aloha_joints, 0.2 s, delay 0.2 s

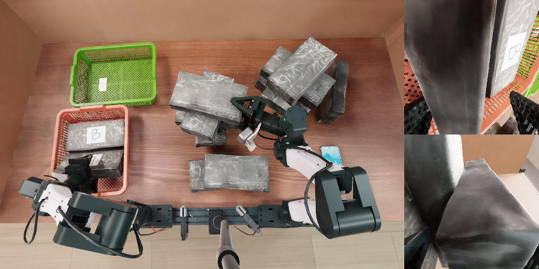R joints 9 85 27 57 -57 -88, 319 -57 229, 41 91 -2, 5 0 100, 87. L joints 72 76 37 -41 37 -22, 160 429 91, 62 -6 -78, 78 6 62, 82. Camera 15 26 913, 31 2 -95, 0 -100 -2
[1.260, 1.322, 0.642, -0.721, 0.651, -0.384, 0.93, 0.166, 1.489, 0.473, 0.999, -0.995, -1.542, 0.99]

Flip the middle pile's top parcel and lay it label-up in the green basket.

[1.078, 1.410, 0.790, -0.835, 0.276, -0.557, 1.00, 0.169, 1.492, 0.506, 1.003, -0.960, -1.556, 0.27]
